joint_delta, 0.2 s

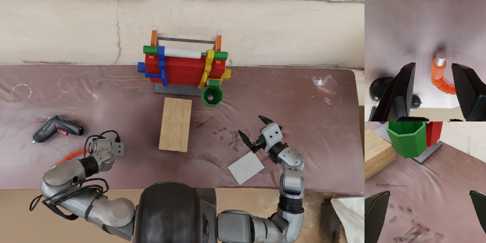R joints 1 -56 -30 -21 40 38 49, 277 -240 165, 71 51 -49, 60 -80 3, 81. L joints -73 83 -105 -25 4 63 -49, 183 330 18, -2 49 -87, -100 -2 1, 38. Camera 158 2 860, 17 -1 -98, 4 -100 2

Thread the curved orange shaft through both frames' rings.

R546505445520496467539501 L508502496497496502498499
